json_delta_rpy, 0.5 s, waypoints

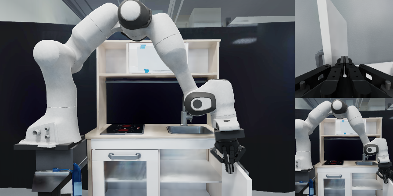R 649 -49 153, 12 -1 -99, -98 15 -12, 2. Camera 371 -753 437, -4 100 -3, 100 4 0

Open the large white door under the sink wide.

{"arm": {"position": {"x": 20.2, "y": -9.5, "z": -0.2}, "rotation": {"roll": -0.6, "pitch": 1.3, "yaw": 7.5}, "grip": 0.00}}
